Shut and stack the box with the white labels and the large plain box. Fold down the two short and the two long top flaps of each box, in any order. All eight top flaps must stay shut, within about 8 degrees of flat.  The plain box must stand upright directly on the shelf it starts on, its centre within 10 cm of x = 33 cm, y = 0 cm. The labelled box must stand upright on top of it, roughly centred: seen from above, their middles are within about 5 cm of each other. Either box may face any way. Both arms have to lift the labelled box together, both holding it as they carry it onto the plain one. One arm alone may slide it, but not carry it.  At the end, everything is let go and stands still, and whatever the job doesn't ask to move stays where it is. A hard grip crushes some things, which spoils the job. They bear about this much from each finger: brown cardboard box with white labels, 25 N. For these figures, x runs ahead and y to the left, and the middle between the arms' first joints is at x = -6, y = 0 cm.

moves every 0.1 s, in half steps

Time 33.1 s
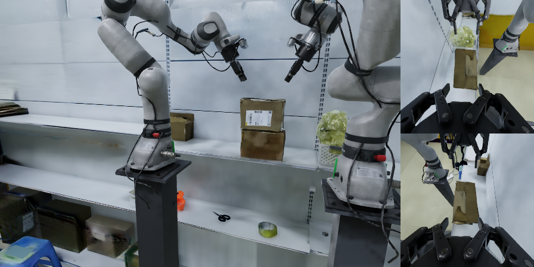C513 R601512559452587515529500596080e611433433 L557512573548587486471500404080e416439535

hold
hold
hold
hold
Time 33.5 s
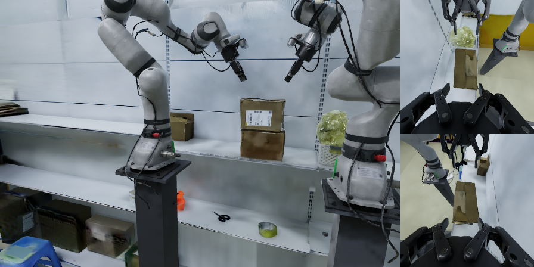C513 R601512559452587515529500596080e611433433 L557512573548587486471500404080e416439535

hold
hold
hold
hold
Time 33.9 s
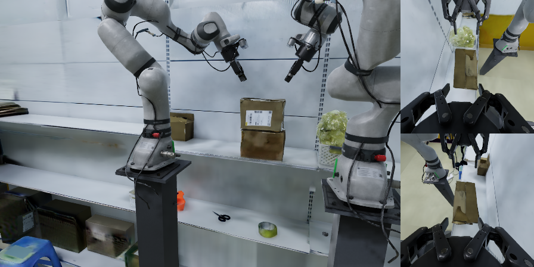C513 R601512559452587515529500596080e611433433 L557512573548587486471500404080e416439535

done
